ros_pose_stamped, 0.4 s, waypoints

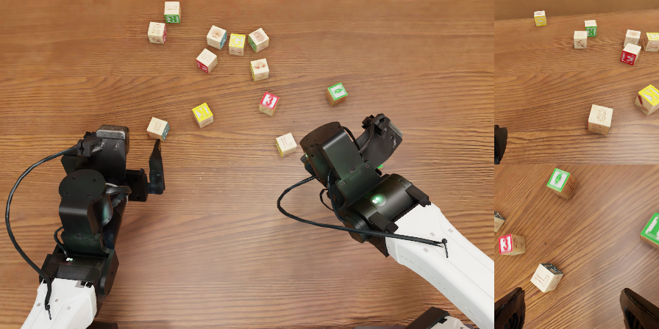R 302 -124 127, 62 -4 -79, -54 -75 -39, 64. L 322 214 133, 91 -8 -41, -9 -100 -1, 97. Camera 33 25 893, 31 -1 -95, -2 -100 0
right_pose: {position: {x: 0.3018, y: -0.1238, z: 0.1267}, orientation: {x: -0.881, y: 0.342, z: -0.311, w: 0.100}}
right_gripper: {position: 0.0638}
left_pose: {position: {x: 0.3218, y: 0.2144, z: 0.1332}, orientation: {x: 0.839, y: -0.042, z: 0.543, w: 0.021}}
left_gripper: {position: 0.0968}

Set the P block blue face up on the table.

right_pose: {position: {x: 0.3215, y: -0.1017, z: 0.1235}, orientation: {x: -0.873, y: 0.413, z: -0.236, w: 0.102}}
right_gripper: {position: 0.0635}
left_pose: {position: {x: 0.3853, y: 0.1840, z: 0.1362}, orientation: {x: 0.862, y: -0.088, z: 0.499, w: 0.023}}
